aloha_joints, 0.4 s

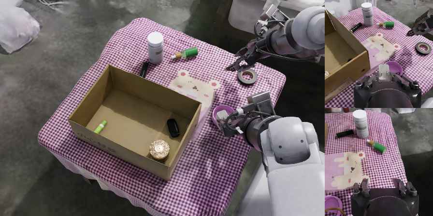R joints -23 39 -57 104 95 -5 56, 444 -195 74, 55 -3 -83, -3 -100 1, 61. L joints 48 -53 35 -107 -51 33 -31, 376 0 79, 52 -38 -77, -58 -81 0, 26. Camera 284 457 869, 27 -43 -86, -85 -53 0
[0.839, -0.927, 0.608, -1.871, -0.890, 0.572, -0.543, 0.30, -0.396, 0.689, -0.997, 1.816, 1.652, -0.085, 0.973, 0.70]

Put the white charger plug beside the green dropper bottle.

[0.699, -1.021, 0.696, -1.763, -0.904, 0.602, -0.483, 0.13, -0.392, 0.614, -0.988, 1.878, 1.746, -0.168, 0.954, 0.71]
